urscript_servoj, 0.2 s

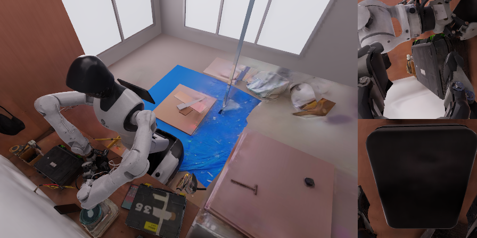R joints -144 82 117 -116 -18 -16 17, 272 -87 41, -8 15 -98, 88 47 0, 120. L joints -16 -58 34 -75 95 22 78, 351 39 248, -55 -76 -35, 13 33 -93, 65. Camera 473 769 1278, -55 -34 -76, -53 85 0
servoj([-2.5051, 1.4276, 2.0467, -2.0206, -0.3099, -0.2725, 0.3034]) # right
rq_move(1) # right
servoj([-0.2823, -1.0203, 0.5958, -1.3148, 1.6588, 0.3912, 1.3546]) # left
rq_move(117) # left

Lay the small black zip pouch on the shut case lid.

servoj([-2.5253, 1.4324, 2.0441, -2.0104, -0.3173, -0.2604, 0.3030]) # right
rq_move(0) # right
rq_move(115) # left
